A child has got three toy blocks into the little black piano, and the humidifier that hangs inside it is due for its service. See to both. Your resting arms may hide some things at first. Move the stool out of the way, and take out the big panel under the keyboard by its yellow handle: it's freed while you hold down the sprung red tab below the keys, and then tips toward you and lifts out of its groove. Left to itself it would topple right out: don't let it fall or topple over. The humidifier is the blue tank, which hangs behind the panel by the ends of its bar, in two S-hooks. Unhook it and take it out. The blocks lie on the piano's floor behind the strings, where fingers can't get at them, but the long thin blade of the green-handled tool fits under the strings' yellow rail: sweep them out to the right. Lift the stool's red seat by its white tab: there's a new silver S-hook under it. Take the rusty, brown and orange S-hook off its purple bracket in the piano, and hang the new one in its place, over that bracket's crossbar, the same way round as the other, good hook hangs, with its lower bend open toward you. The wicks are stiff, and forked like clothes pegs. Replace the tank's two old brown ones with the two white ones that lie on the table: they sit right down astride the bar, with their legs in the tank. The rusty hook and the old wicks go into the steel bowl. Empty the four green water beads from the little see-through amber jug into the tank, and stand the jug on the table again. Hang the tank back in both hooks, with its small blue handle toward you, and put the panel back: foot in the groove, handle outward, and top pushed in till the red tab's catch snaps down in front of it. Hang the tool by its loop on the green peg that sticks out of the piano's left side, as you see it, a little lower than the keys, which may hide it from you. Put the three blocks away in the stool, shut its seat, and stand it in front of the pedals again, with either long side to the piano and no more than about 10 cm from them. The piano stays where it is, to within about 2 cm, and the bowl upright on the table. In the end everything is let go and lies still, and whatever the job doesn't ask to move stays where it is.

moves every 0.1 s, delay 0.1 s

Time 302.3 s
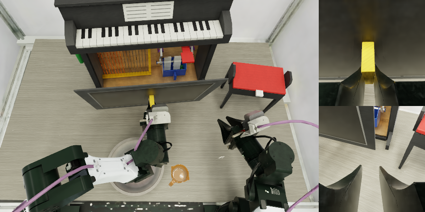C565 R550662315460511591592498540030 L496662329487490599599504513014

L511501510505505494490
L506497510505504495490
L505493510505504495490
L505493509505504495490
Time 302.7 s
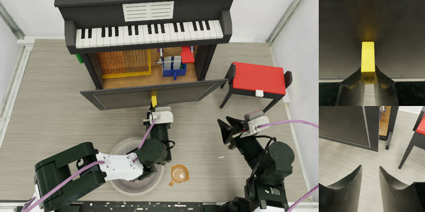C565 R550662315460511591592498540030 L497666331486491599599504514014

L506494508505505496490
L506495508505505496490
L506496508505505496490
L506493507505505496490
